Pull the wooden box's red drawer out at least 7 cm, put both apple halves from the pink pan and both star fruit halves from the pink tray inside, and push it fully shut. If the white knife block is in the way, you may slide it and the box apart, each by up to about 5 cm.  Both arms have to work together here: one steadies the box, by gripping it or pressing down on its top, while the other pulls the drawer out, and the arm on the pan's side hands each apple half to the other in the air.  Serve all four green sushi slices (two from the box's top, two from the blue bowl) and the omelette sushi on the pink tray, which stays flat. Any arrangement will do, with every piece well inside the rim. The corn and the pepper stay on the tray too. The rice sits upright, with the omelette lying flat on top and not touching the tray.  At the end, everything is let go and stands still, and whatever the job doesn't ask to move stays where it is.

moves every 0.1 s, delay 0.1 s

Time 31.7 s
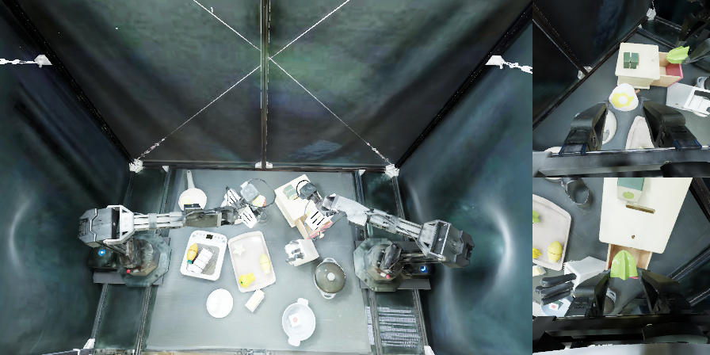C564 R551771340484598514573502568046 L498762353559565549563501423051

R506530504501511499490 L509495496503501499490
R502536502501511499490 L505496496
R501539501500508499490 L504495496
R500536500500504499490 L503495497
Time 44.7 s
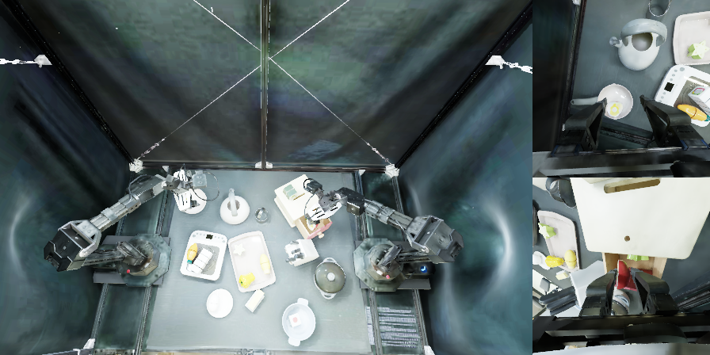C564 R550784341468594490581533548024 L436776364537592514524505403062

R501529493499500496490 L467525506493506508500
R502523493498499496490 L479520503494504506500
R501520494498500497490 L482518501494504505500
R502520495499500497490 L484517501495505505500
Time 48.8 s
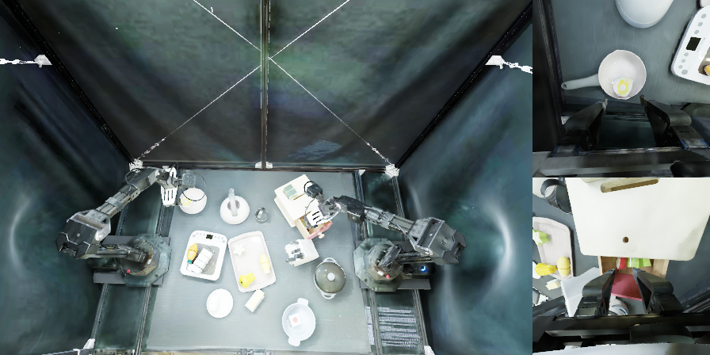C564 R549787341467594502582528551031 L417788368523597500510498401062

R468464492505490500500
R468472491505491500500
R465479492504492500529
R461482492504492500529
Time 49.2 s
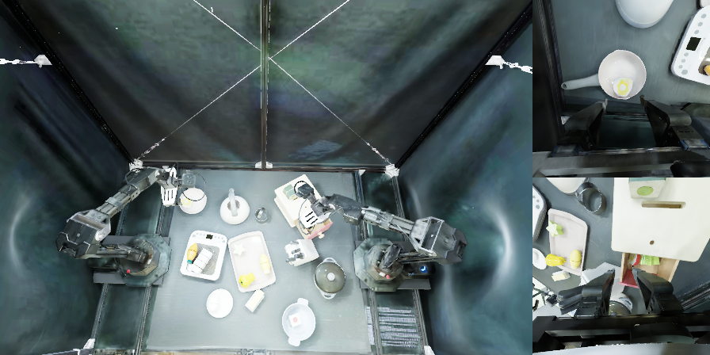C564 R541778337470595502576523560037 L417788368523597500510498401062

R456483490504491500517
R467485493504494501500
R467487493503494500500
R462487492504493500500
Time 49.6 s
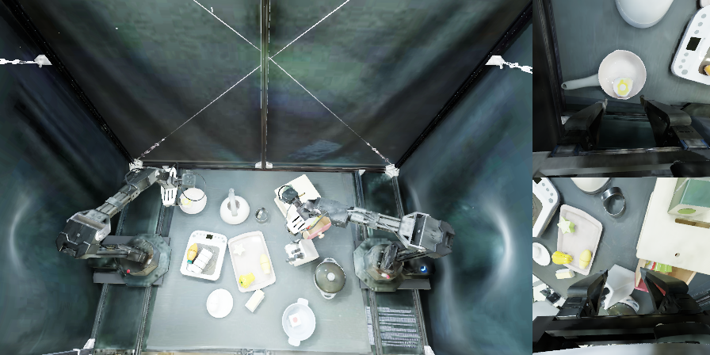C564 R531776333472596501571520567059 L417788368523597500510498401062

R456487489504492500500
R468488492503494501500
R468492493503494502500
R464497493503493501500
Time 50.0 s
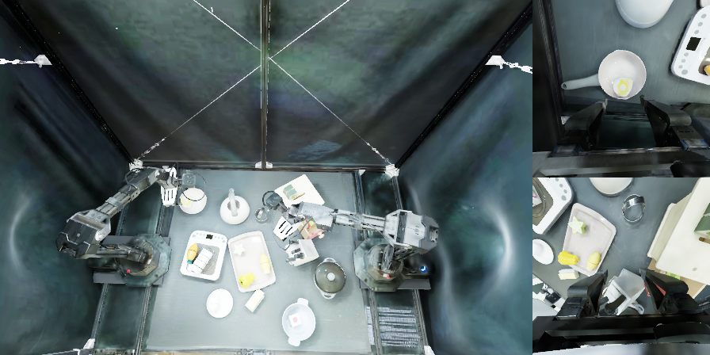C564 R519775329476597502566515574060 L417788368523597500510498401062

R459499489504492501500
R458502487504491501500
R458505488504492501500
R459508489503492500500
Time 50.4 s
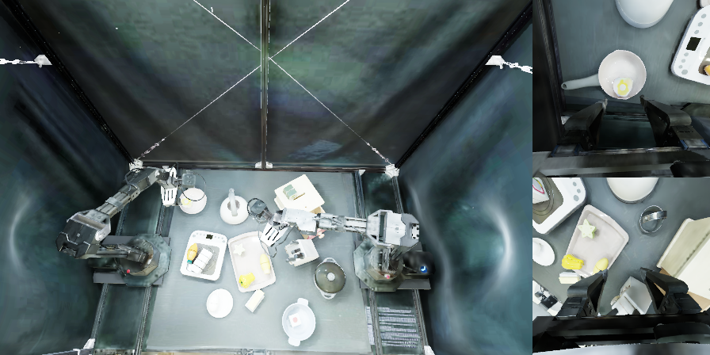C564 R509779326479598503559511580060 L417788368523597500510498401062

R470501494502495501500
R470501494503494502500
R465502493503493502500
R462505491503492502500
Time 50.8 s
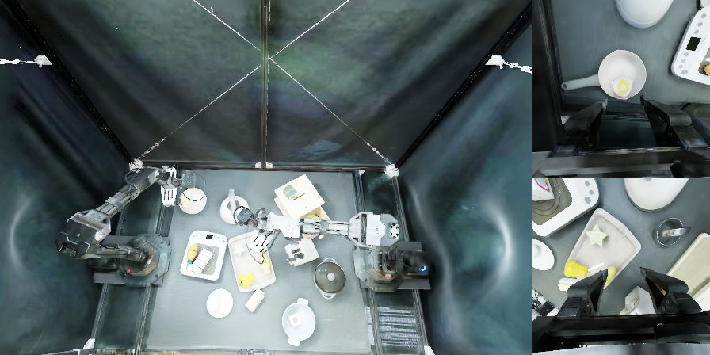C564 R498786322482598503553507585060 L417788368523597500510498401062

R470500492503493502500
R473497494502495502500
R475495495502495502500
R476494496502495503500
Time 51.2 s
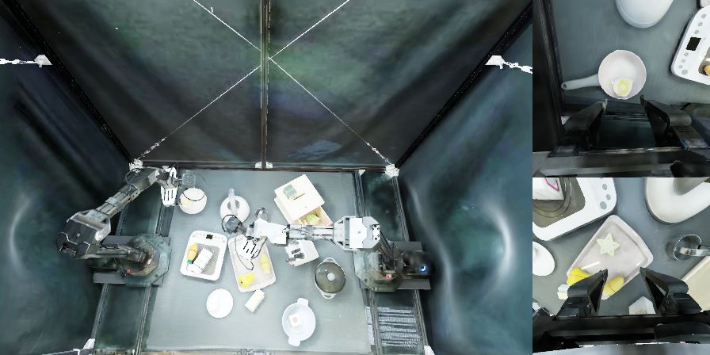C564 R490792319485599504546503589060 L417788368523597500510498401062

R478493496502496503500
R480490497502497504500
R484488498501498504500
R485487498501498504500
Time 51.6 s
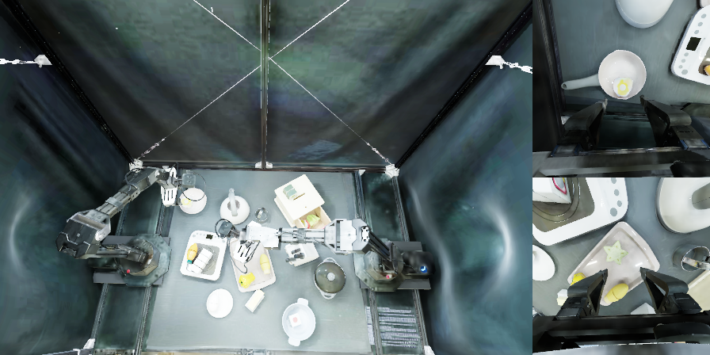C564 R485795317486599505543501590060 L417788368523597500510498401062

R485487499501498504500
R485487498501497504500
R485487498501497504500
R487486498501498504500
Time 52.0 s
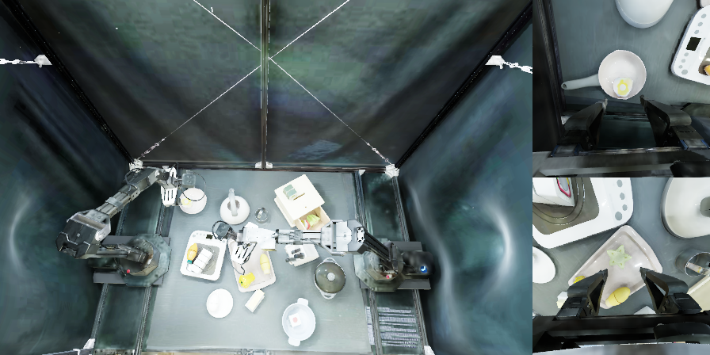C564 R483797317487599505541501591060 L417788368523597500510498401062

R488484500501499504500
R490483501501500505500
R491482502501500505500
R491482501501500505500
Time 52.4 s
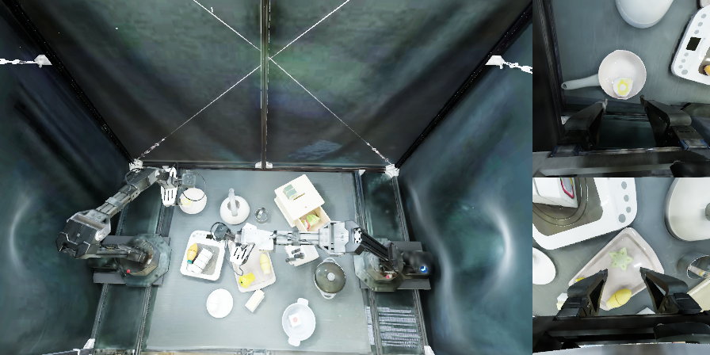C564 R482797316487599505540500592060 L417788368523597500510498401062

R492482501500499504500
R493483500500500504500
R495487500500500503500
R497489500
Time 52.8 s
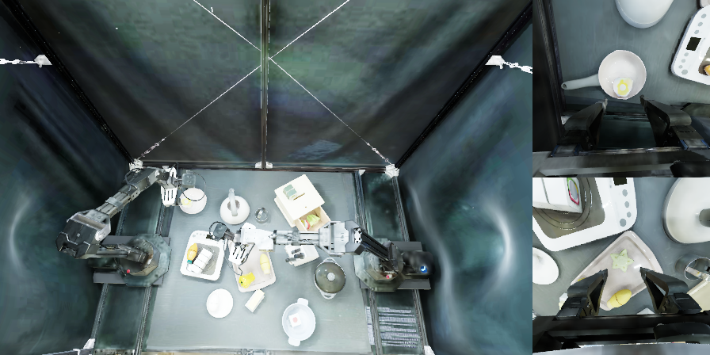C564 R481796316485599506539500592060 L417788368523597500510498401062

R498492500
R498495500
R500498500
hold
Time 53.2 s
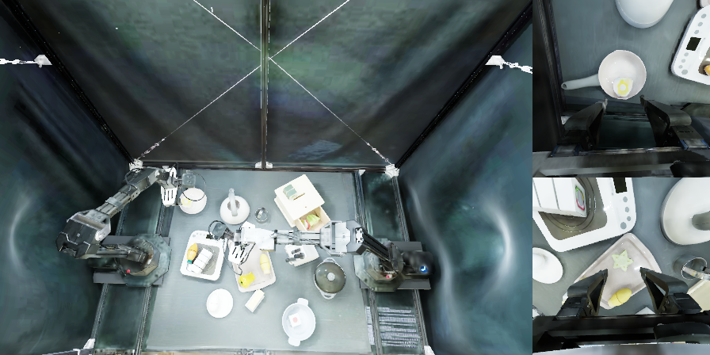C564 R480793316483598506539501592060 L417788368523597500510498401062

hold
hold
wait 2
R502502501 L500503498
R504504500 L500506497
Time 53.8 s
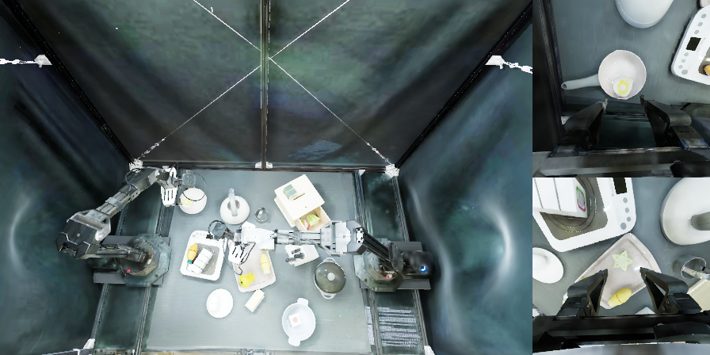C564 R480793316483598506539501592060 L417788368523597500510498401062

R503508501 L501513496
R503513501 L503520495
R501516501 L505527495
R500519501 L506528495
